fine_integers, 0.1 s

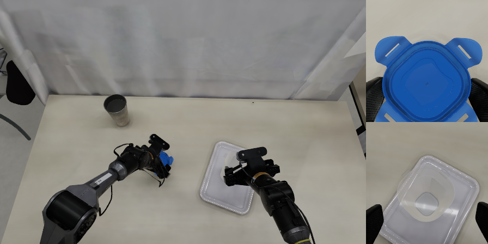R 324 -230 213, 59 13 -80, 22 -98 0, 99. L 392 60 49, 27 -20 -94, -64 -76 -2, 88. Camera 64 -37 992, 47 0 -88, 1 -100 1
32411,-23009,21272,-29037,-3187,-9669,9881,39220,5994,4851,28155,-10337,4951,8760

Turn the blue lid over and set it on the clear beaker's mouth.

31184,-21655,21596,-28438,-1935,-8686,9918,39863,4762,9055,27456,-9328,7997,8184
